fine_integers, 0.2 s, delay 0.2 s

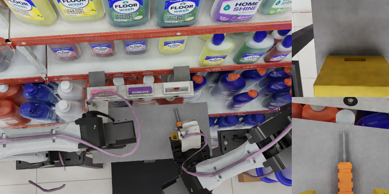R 29 -94 66, 74 12 -66, 17 -99 1, 40. L 38 150 77, 13 5 -99, -1 -100 -5, 91. Camera -84 22 1116, 22 -1 -98, -6 -100 0
2938,-9442,6622,-27961,-2431,-12727,4009,3750,15006,7660,-30873,243,-2034,9090

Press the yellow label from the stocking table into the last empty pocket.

2955,-9471,6629,-27963,-2434,-12731,4034,4068,14051,5837,-31279,372,-2088,9158
